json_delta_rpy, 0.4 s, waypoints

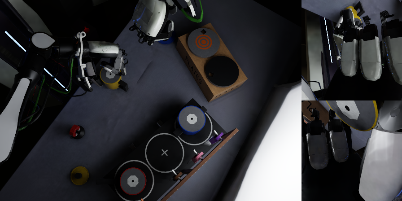R 258 95 59, -1 -1 -100, -46 -89 1, 65, tips 43 115 71, 46 25 78, 22 74 7, 36 73 -8, 46 74 -26. L 332 275 201, -41 32 -85, -2 -94 -34, 82, tips 44 -122 68, 44 -13 73, 24 -71 8, 36 -69 -6, 50 -67 -21. Camera 542 -80 833, -16 23 -96, 82 58 0

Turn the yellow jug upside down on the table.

{"right": {"position": {"x": -3.1, "y": 4.7, "z": -10.4}, "rotation": {"roll": 0.3, "pitch": -0.4, "yaw": -2.0}, "grip": 0.30, "thumb": {"thumb_x": -0.1, "thumb_y": 0.6, "thumb_z": 0.0}, "index": {"index_x": -0.1, "index_y": -0.7, "index_z": 0.1}}, "left": {"position": {"x": -0.1, "y": 0.1, "z": 0.0}, "rotation": {"roll": 0.0, "pitch": 0.0, "yaw": -0.1}, "grip": 0.90, "thumb": {"thumb_x": 0.1, "thumb_y": 0.5, "thumb_z": 0.0}, "index": {"index_x": 0.1, "index_y": -0.5, "index_z": 0.0}}}
